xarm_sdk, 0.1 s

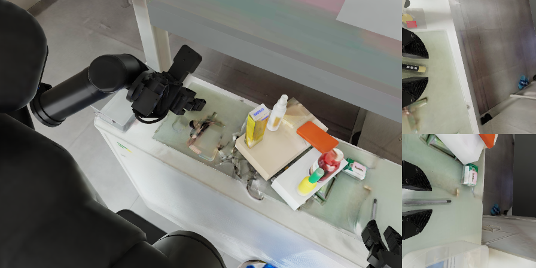R 340 -544 51, 80 6 -60, 8 -100 1, 28. L 460 8 45, 65 -10 -76, -23 -97 -7, 28. Camera 35 -246 706, 43 24 -87, 49 -87 0
right.set_servo_cartesian([340.4, -544.0, 50.9, 179.4, -52.9, 4.9])
right.set_gripper_position(227)
left.set_servo_cartesian([460.2, 8.3, 44.5, -175.0, -40.5, -16.4])
left.set_gripper_position(225)

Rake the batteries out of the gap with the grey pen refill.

right.set_servo_cartesian([342.6, -549.6, 49.0, 179.7, -52.6, 4.7])
right.set_gripper_position(223)
left.set_servo_cartesian([466.7, 9.6, 43.2, -173.7, -40.0, -17.2])
left.set_gripper_position(215)
